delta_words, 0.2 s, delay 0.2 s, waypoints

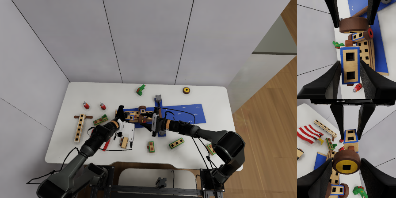R -33 867 354, -92 23 31, 7 -69 72, 51. L -116 850 359, 35 69 63, -10 70 -71, 32. Camera 1089, 0 88 48, 100 0 0

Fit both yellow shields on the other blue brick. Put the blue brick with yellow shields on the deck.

R left 6 up 11 away 2 tipaway 1 tipleft 2 close 13 L near 1 tipaway 0 close 14
